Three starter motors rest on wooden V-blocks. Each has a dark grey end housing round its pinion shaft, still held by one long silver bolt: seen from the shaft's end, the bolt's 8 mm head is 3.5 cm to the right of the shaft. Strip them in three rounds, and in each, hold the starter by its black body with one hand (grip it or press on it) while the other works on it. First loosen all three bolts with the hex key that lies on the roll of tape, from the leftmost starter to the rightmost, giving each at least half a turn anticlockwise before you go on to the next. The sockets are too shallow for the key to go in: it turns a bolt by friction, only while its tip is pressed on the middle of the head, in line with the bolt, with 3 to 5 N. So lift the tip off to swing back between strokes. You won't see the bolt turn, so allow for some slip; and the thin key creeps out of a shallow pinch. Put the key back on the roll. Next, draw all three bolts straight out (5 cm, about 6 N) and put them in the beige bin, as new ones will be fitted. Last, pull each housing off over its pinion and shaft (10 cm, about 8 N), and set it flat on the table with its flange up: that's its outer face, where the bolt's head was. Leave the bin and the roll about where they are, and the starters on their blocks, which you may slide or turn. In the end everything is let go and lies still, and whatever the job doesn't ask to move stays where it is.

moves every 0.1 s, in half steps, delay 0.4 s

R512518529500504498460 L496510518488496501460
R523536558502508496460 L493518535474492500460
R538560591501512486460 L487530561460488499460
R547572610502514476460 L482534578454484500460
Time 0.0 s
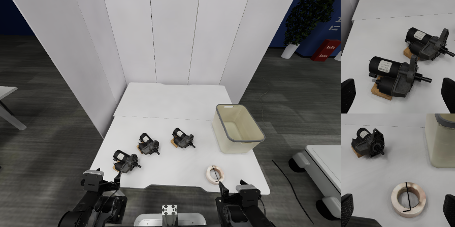C546 R572666297489551585599508508100 L426666309506548587599505491100

R543572611503508464463 L480536590456480498460
R535566603506500455480 L480536596457482496476
R521556587506490457494 L479540602463482493492
R514550573507484461500 L481542608467484491500
R503548558504480472500 L483544604475486492500
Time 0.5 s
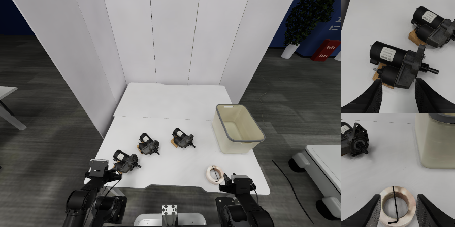C546 R579679313501554584600497500024 L424674320498572570600505497021

R496548547498476480500 L484544598481486492500
R487554535492480497500 L490548571489488493500
R492536519492482505500 L496532543498492494500
R489540511489482515500 L498534528500494496500
R482548502483480536500 L499524516
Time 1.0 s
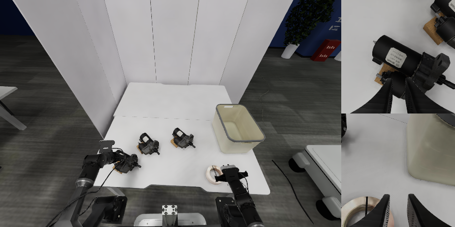C546 R583692327507552585596473508019 L419684339494587548600502507013

R469560495474478554500 L501518508
R465546491477482562500 L502508504
R473530492485490559500 L502506502
R480524498491494541500 L502506502
R484524503496496522500 L502506502
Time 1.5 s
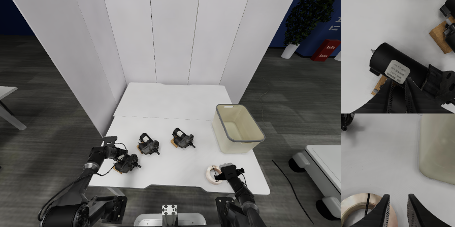C546 R582702329492561579597487520019 L418690345494589545600501509013

R492516505499498508500 L502504502
R499506506
R496502502
R494502501
R494502501
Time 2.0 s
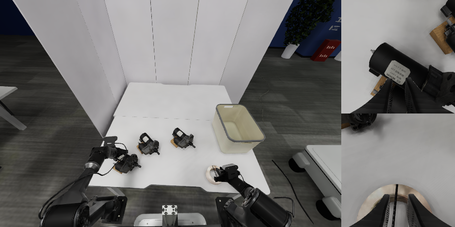C546 R578708328472562573596514525019 L418691345495589545599501511013

R494502501
R496502498
hold
hold
hold
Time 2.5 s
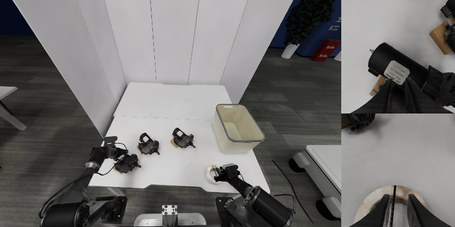C546 R578708329472562573596515524019 L418691345495589545599500511013

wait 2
R502506504502500502500 L497524516500502500500
R504512506502502506500 L497550532500504502500
R503516508505500508500 L497564540
R501516510505500508500 L497560538
R501510508 L498538526
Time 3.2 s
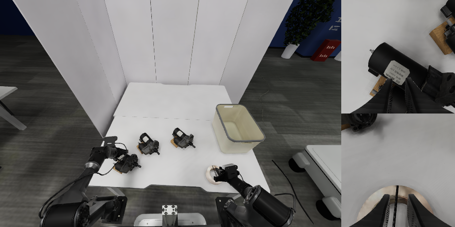C546 R577709329470562573595516525019 L418692346495589545599500511013

R499512508504500504500 L499528516
R497516508504498506500 L499526510
R495518508504496506500 L501530506
R495516506506496505500 L500532502
R499510506 L500520502
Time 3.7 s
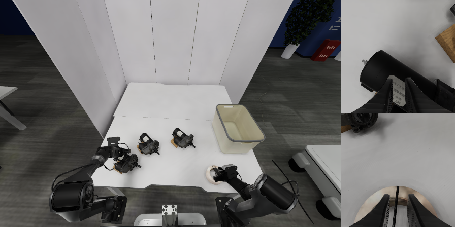C546 R577712330467558574594521526019 L418703352495589545599500511013

R498508504 L500518502
R496506502502498500500 L500516502
R494506502 L502522498
R494504501 L501520492
R494506501 L503520488494502499500
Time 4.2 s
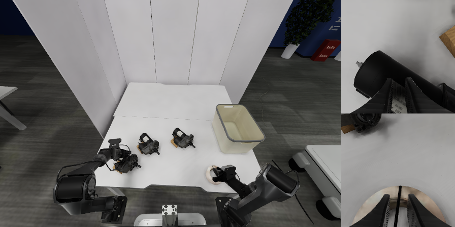C546 R576715331463555575593524529019 L418708353495589546599500511013

R496510498 L503518484492500499500
R494514499 L502518482492500499500
R494514499 L502518480490502499500
R496508500 L502518480490502499500
R498502500 L502518482490502499500
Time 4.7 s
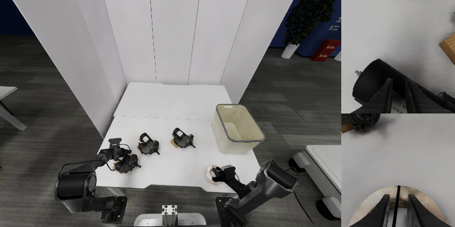C546 R575717332463555575593524529019 L418708355495587549599500510013

L502516482492500501500
L502516482492500501500
L502516482492500499500
L500516482492502499500
L500518482490502501500
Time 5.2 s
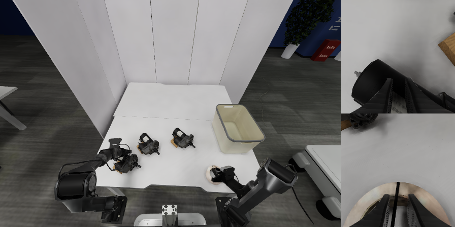C546 R575719332463555575593523528019 L418708356495587549599499511013

L502516482490502501500
L502516482490500499500
L500516482492500499500
L501514484492500499500
R510494501500498496500 L503514484492500501500
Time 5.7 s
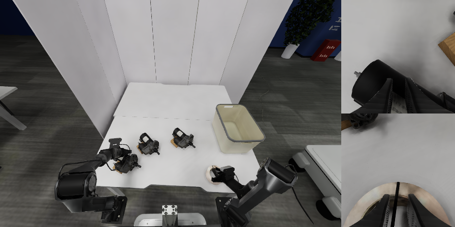C546 R575719332463555575593523528019 L418708356495587550599500510013

R523488506499500492500 L503514484492500501500
R523482506497500492500 L501514484492500499500
R523482506498502494500 L501514484492500499500
R506486505498500502500 L503514484492502501500
R492492505501496508500 L503514484492502501500
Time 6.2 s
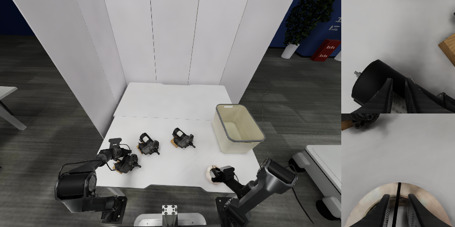C546 R575718331463555575593522530019 L418708356495587550599500511013

R492496505501498506500 L501514484492502501500
R494502502 L501514484492500499500
R496508498498502504500 L501514484492500499500
R498510496 L503514484492502501500
R500512498 L503514484492502499500
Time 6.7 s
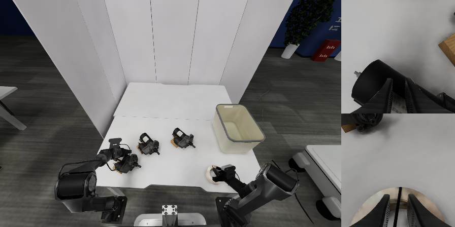C546 R575715332461555574592523531019 L418708356495587550599500511013

R502514500 L503514484492500499500
R502514500 L503514484492502501500
R502514502 L503514484492500501500
R502510502 L501514484492500499500
R504506502 L501514484492500499500
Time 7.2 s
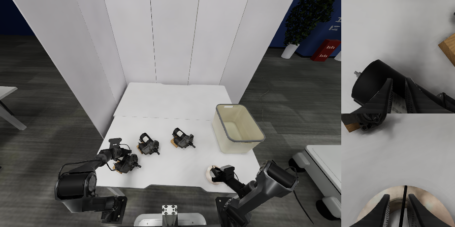C546 R573717331459554573591526532019 L418708356495587550599500510013

R504502502 L501514484492502501500
R504502502 L503514484492500499500
R504502502 L503514484492500499500
R504502500 L503514484492502501500
L503514484492502501500
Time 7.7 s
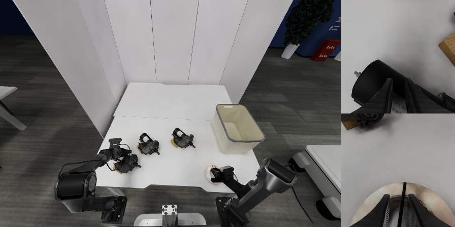C546 R573719331460554574592525531019 L418708356495587550599500510013

L501514484492500501500
L501514484492500499500
R500500500500502500481 L501514484492500499500
R500500500500500500481 L501514484492502501500
R500500500500500500494 L503514484492500499500
L503514484492500499500
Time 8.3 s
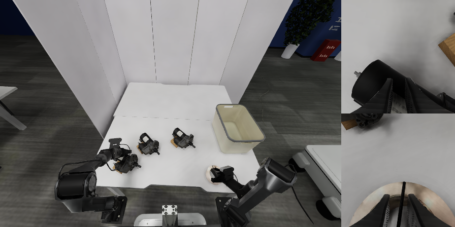C546 R574719331460555574592525531019 L418708356495587550599500511013

L503514484492502501500
L503514484492502501500
L501514484492502501500
L501514484492500499500
L501514484492500499500
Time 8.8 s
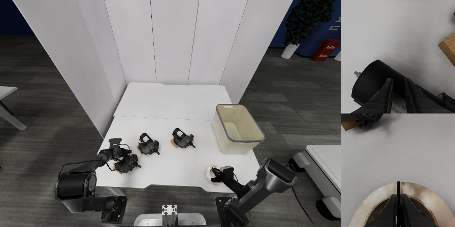C546 R574719331461554574592525530003 L418708356495587550599500511013

L503514484492502501500
R500488504 L503514484492500499500
R502476506 L503514484492500499500
R493464509502494502498 L501514484492500501500
R483458511502490502498 L503514484492502501500
R447454517506476499498 L501514484492500499500
R415452521508468499498 L501514484492500499500
R389464521508458497498 L501514484492502501500
R381478522506454496498 L503514484492502501500
R378492524503454490498 L503514484492500499500
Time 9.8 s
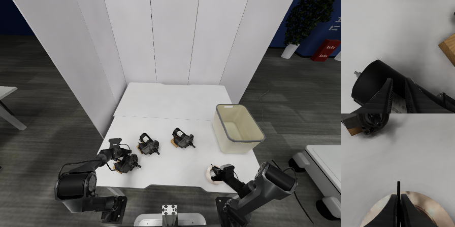C546 R570713333456553572590525536003 L418708356495587550599500511013

R374500527503456486498 L503514484492502501500
R366508525501460484498 L501514484492502501500
R360516524499464484498 L501514484492502501500
R353516520497474486498 L501514484492500499500
R351514521497482488498 L503514484492502501500
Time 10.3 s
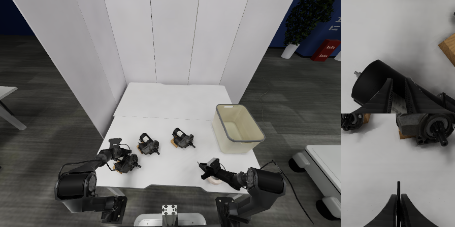C546 R544709336435554554572519567003 L418708356495587550599500511013

R349508521495494492498 L503514484492502501500
R349506521494502495498 L503514484492502501500
R349502519488512501498 L501514484492500499500
R349500519484518503497 L501514484492500499500
R351500517481524508497 L501514484492502501500
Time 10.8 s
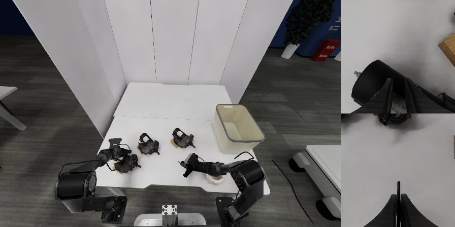C546 R513713339431562537555512582003 L418708356495587550599500511013

R353498512477526508498 L503514484492502501500
R366500509477524510498 L503514484492500499500
R380500506477522510498 L503514484492502501500
R406508504483514511498 L501514484492502501500
R426514504489508511497 L501514484492502501500
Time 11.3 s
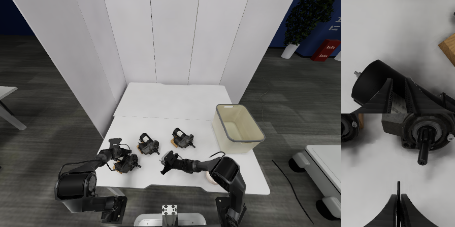C546 R481715342434565537562519576003 L418708356495587550599500511013

R456508504495504508498 L501514484492500499500
R478498502496504504497 L503514484492502501500
R488488503 L503514484492502501500
R490484503 L503514484492500501500
R492486503 L501514484492500499500
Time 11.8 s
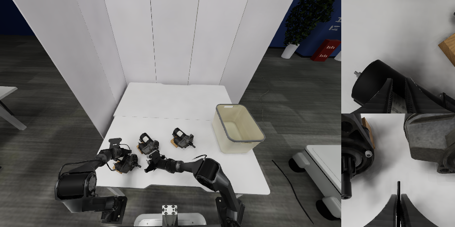C546 R463720343434566536566529569003 L418708356495587550599500511013

R494488502 L501514484492500499500
R494488501 L501514484492502501500
R496492500 L503514484492502499500
R498492500 L503514484492502499500
R498494500 L503514484492502501500
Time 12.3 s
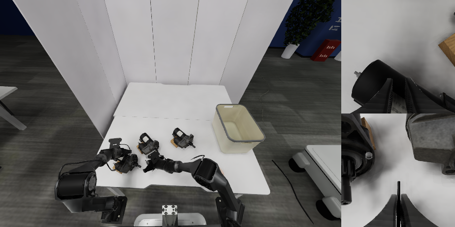C546 R462719343434565536567530568003 L418708356495587550599500511013

R500494502 L503514484492500501500
R500494502 L501514484492500501500
R500494502 L501514484492500499500
R500496502 L501514484492500499500
R500496502 L503514484492502499500
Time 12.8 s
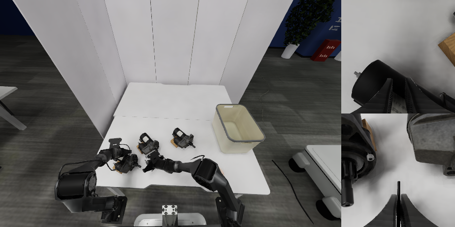C546 R462719343434565536567531567003 L418708356495587550599500510013

L503514486492500499500
L503514486492500499500
L503514484492500499500
L501514484492500499500
L501514484492500499500
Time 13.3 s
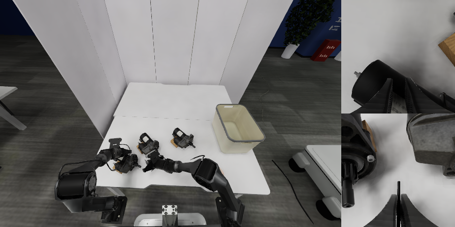C546 R462719343434565537567531567003 L418708356495587550600500510013

R487496493502498502497 L503514484492500499500
R477492488500496504497 L503514484492500499500
R473490484500496504497 L503514484492500499500
R477494486 L503514484492500501500
R481504488500498502497 L503514484492500501500
R483512491 L501514484492500499500
R483516491498498500497 L501514484492500499500
R483520493498498500497 L501514484492500499500
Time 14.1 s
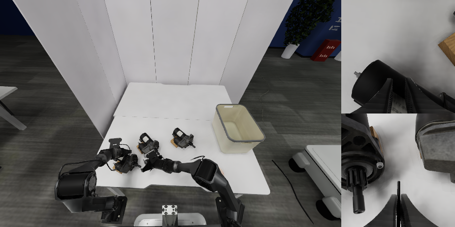C546 R458716342431563536565532568003 L418708356495587550599500510013

R483522493498498500497 L503514484492500499500
R485524493498496500497 L503514484492500499500
R489520493 L503514484492500499500
R493518493 L503514484492500499500
R496514494 L503514484492500499500
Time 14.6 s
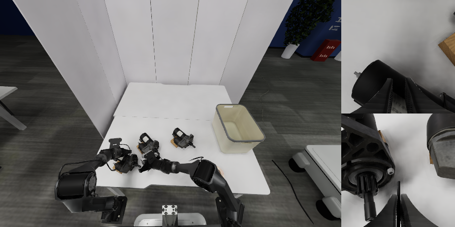C546 R455715342430562536565533569003 L418708356495587550599500510013

R496512494 L503514484492500499500
R496512494 L503514484492500499500
R496512494 L503514484492500499500
R498510496 L503514484492500499500
R498506496 L503514484492500499500
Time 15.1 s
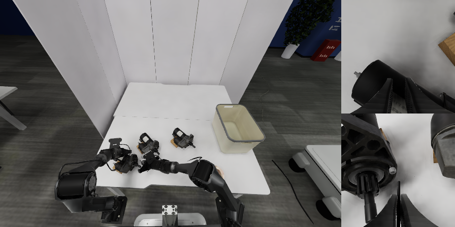C546 R454717341430562535564534569003 L418708356495587550599500510013

L503514486492500499500
L503514484492500499500
L501514484492500499500
L501514484492500499500
L503514484492500499500
R508508501498504500497 L503514484492500499500
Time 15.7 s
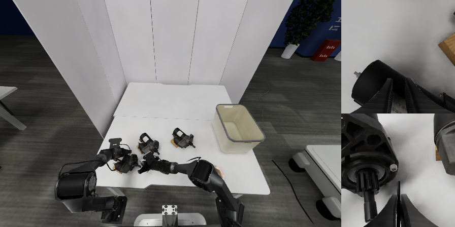C546 R453718341429562534563534570003 L418708356495587550599500510013

R514516501496506500497 L503514484492500499500
R514516499498506498497 L503514484492500499500
R512512499 L503514484492500499500
R506506498502500498497 L503514484492500499500
R502502496502496498497 L503514484492500499500
